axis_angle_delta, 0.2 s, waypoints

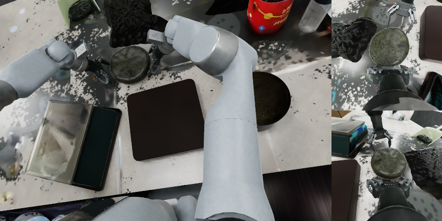R 663 -19 31, 19 62 -76, 97 -22 7, 102. L 663 158 31, 14 -32 -94, -97 -21 -7, 102. Camera 105 -226 867, 34 18 -92, -16 -96 -24

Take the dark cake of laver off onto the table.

right position: -0.3 0.0 0.1; rotation: 0.19 0.43 0.88 0.8
left position: -0.3 -0.1 0.0; rotation: -0.06 0.00 -1.00 0.6
